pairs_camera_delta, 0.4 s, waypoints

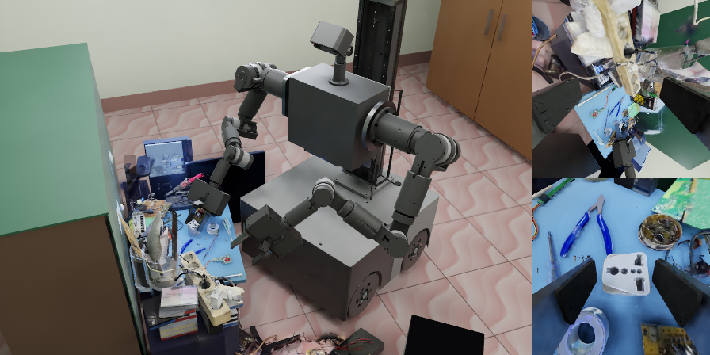R -269 177 2012, -44 90 0, -76 -37 54, 56. L -64 226 1618, -74 57 35, -67 -60 -44, 86. Base. Camera 1324, 0 -83 -56

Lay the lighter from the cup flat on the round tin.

R: position x=+7 y=-21 z=-10 rotation rx=-0.4 ry=-0.1 rz=-0.1 grip=+1 | L: position x=+0 y=+0 z=+0 grip=+1 | base forward=+0 left=+0 turn_left=+0.0
